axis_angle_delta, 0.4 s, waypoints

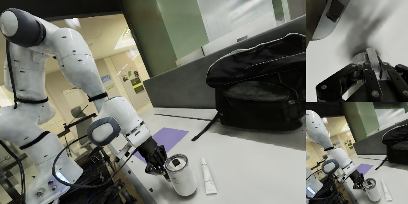R 336 -321 67, 13 -22 -97, 85 52 -1, 14. Camera 191 -698 419, 47 86 -19, 77 -51 -38

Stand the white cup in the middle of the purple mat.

position: -0.5 0.4 2.7; rotation: 0.03 -0.48 0.88 0.6; gripper: 0.0
